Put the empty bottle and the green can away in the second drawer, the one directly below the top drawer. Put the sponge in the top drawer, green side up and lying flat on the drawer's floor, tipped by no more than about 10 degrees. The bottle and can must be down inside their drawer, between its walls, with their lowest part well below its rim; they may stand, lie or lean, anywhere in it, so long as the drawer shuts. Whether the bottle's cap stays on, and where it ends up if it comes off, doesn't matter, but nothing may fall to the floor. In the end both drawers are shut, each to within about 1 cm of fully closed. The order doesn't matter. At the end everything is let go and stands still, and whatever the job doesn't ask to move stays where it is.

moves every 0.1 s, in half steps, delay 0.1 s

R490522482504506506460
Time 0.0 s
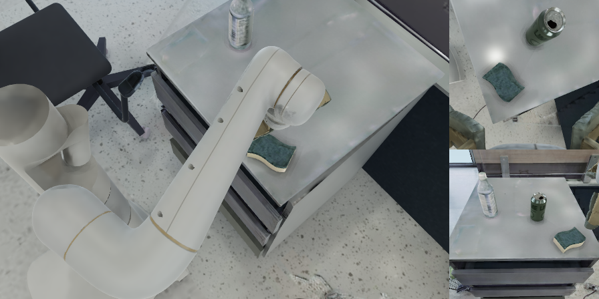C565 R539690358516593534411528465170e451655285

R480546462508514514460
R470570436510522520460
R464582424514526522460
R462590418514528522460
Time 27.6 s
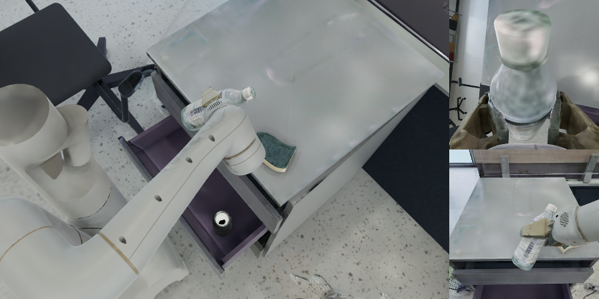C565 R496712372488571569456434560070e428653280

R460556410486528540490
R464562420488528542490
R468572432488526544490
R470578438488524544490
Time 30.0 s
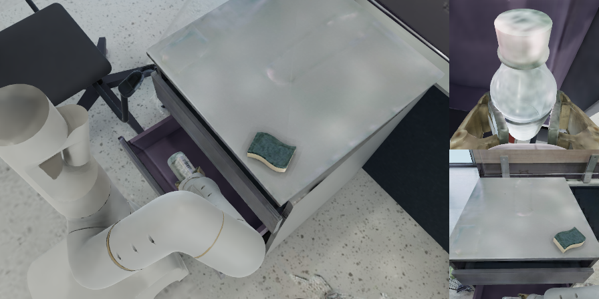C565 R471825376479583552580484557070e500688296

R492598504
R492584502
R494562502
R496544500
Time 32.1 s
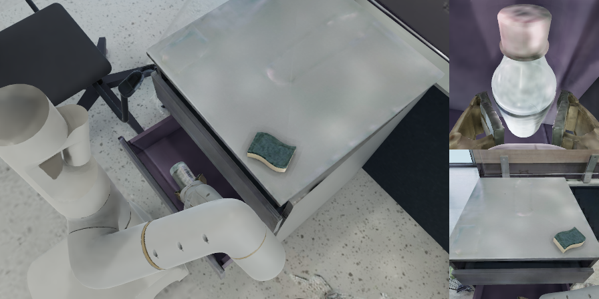C565 R470842377478583551581487557092e512706297

R514416476504496498500
R522412468506492498500
R540438452512486498500
R550460446518478498500
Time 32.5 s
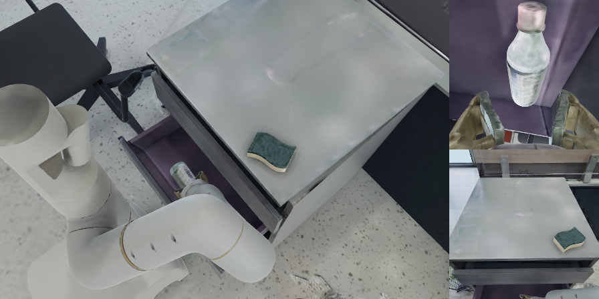C565 R473826371473579554576483563092e502690293

R556466432520474494500
R556462424524468488500
R552458420522468484500
R548454422520468480500
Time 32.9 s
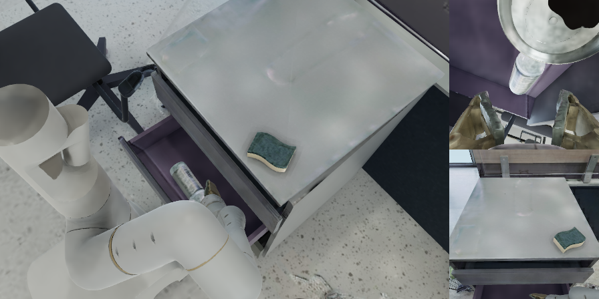C565 R483819355464572559557467575092e494684285

R538454424520468474500
R530456426520470472500
R516458424518470470500
R510460424516472468500
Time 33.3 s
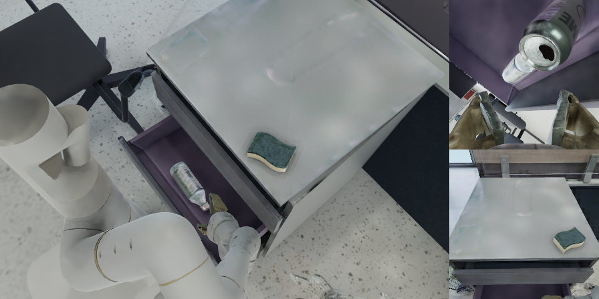C565 R488811339463571560527446580092e483679275

R498466424516476466500
R492472426516476464500
R482484428516478462500
R478492430516480460500
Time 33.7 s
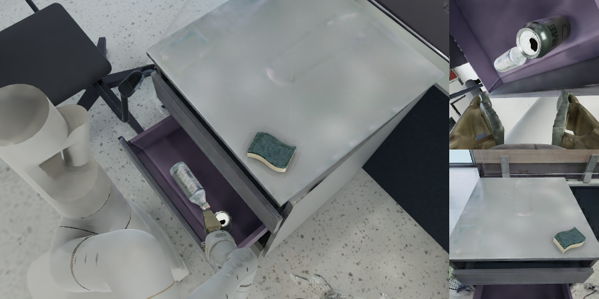C565 R487806324470572562495434575092e468676265

R470506432514482460500
R464516436510482460500
R454540444506484460500
R450560452502488458500
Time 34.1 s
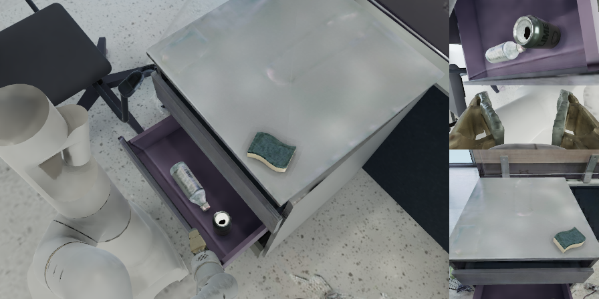C565 R482811310484575564462436566092e455678255

R464588474500494474500
R480608492500498490500
R490596506
R492574508
